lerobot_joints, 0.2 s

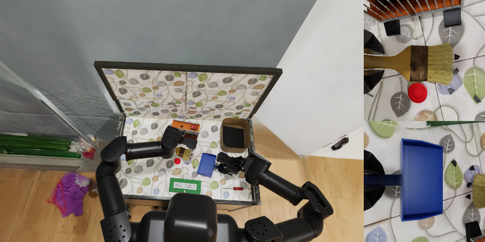R joints -52 -69 67 -130 -36 59 35, 360 -192 34, 10 37 -92, 97 -25 0, 18. L joints -86 29 -100 -104 -6 62 -79, 463 108 69, 3 12 -99, -97 25 0, 24. Camera 51 26 1262, 44 2 -90, 5 -100 0
{"right_j1.pos": -51.6, "right_j2.pos": -68.6, "right_j3.pos": 66.7, "right_j4.pos": -129.9, "right_j5.pos": -35.9, "right_j6.pos": 59.1, "right_j7.pos": 35.3, "right_grip.pos": 19, "left_j1.pos": -85.7, "left_j2.pos": 29.2, "left_j3.pos": -100.3, "left_j4.pos": -104.4, "left_j5.pos": -5.8, "left_j6.pos": 62.4, "left_j7.pos": -79.2, "left_grip.pos": 26}

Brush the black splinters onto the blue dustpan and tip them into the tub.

{"right_j1.pos": -51.5, "right_j2.pos": -68.6, "right_j3.pos": 66.7, "right_j4.pos": -129.9, "right_j5.pos": -35.9, "right_j6.pos": 59.1, "right_j7.pos": 35.2, "right_grip.pos": 0, "left_j1.pos": -83.9, "left_j2.pos": 25.8, "left_j3.pos": -98.5, "left_j4.pos": -103.4, "left_j5.pos": -4.7, "left_j6.pos": 64.4, "left_j7.pos": -78.7, "left_grip.pos": 0}
